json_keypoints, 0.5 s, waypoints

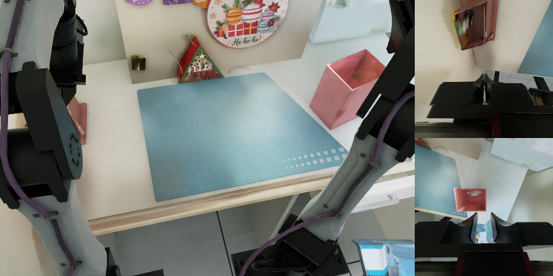R 310 -453 226, 57 11 -82, 27 -96 6, 33. L 331 195 173, 8 24 -97, -8 -97 -25, 2. Camera -120 28 706, 52 -13 -85, -21 -98 2
{"right": {"points": [242.2, -466.3, 323.7, 302.8, -427.7, 223.9, 317.3, -478.6, 227.2]}, "left": {"points": [321.6, 166.2, 289.1, 330.0, 184.9, 170.4, 331.6, 205.7, 175.7]}}

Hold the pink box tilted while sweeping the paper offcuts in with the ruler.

{"right": {"points": [242.9, -453.9, 331.1, 301.5, -409.4, 232.4, 317.4, -461.5, 233.4]}, "left": {"points": [320.1, 166.9, 290.9, 327.0, 184.8, 172.1, 328.6, 204.2, 176.8]}}
